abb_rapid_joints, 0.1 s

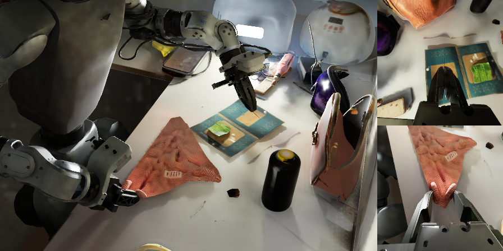R joints 15 -29 2 -27 -13 10 65, 137 -113 10, 23 67 -70, 95 -32 1, 36. L joints -4 41 12 -18 -10 44 -46, 267 209 30, 59 -42 -69, -58 -81 -1, 2. Camera 478 -605 638, -32 72 -62, 91 41 0
T_ROB_R: MoveAbsJ [15.2,-28.9,2.1,-27.3,-12.9,10.3,65.1], vmax, fine, tool0;
T_ROB_R: g_MoveTo 36.4;
T_ROB_L: MoveAbsJ [-4.2,40.7,11.6,-17.9,-9.9,44.3,-45.7], vmax, fine, tool0;
T_ROB_L: g_MoveTo 1.9;

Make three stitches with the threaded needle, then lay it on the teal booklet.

T_ROB_R: g_MoveTo 0.0;
T_ROB_L: MoveAbsJ [0.5,36.0,16.2,-16.3,-11.2,39.6,-43.5], vmax, fine, tool0;
T_ROB_L: g_MoveTo 0.0;
